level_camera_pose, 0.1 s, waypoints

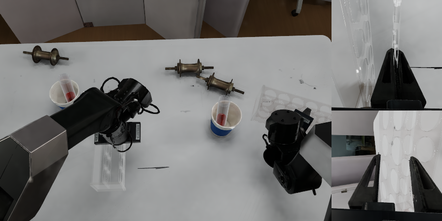R 363 687 315, 62 36 70, -14 92 -36, 35. L -112 692 255, 0 99 14, 100 0 4, 3. Camera 755, 0 90 44, 100 0 0
R591672329562536570486592464035 L472673314500599514600500504003

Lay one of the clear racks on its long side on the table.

R591672329561538569485592463000 L472673314500599514600500504034
